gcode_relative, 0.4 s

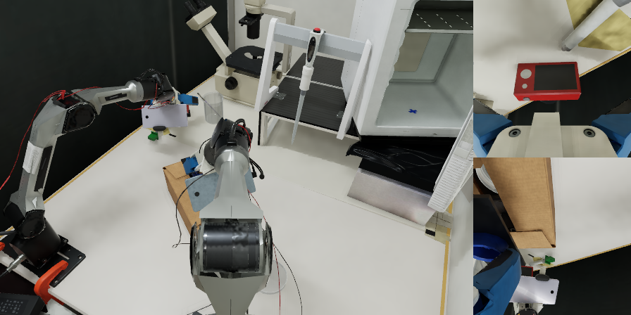R 308 -19 173, 31 48 -82, -81 58 4, 40. L 615 303 67, 55 35 -76, -53 85 1, 121. Camera -208 -416 820, 63 35 -69, 48 -88 -1

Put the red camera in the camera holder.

T1 G91 G1 X0.7 Y-0.1 Z-12.6 A0.2 B0.2 C0.1 S28.7
T2 G91 G1 X-0.2 Y1.0 Z-0.2 A-0.1 B0.1 C0.0 S121.7
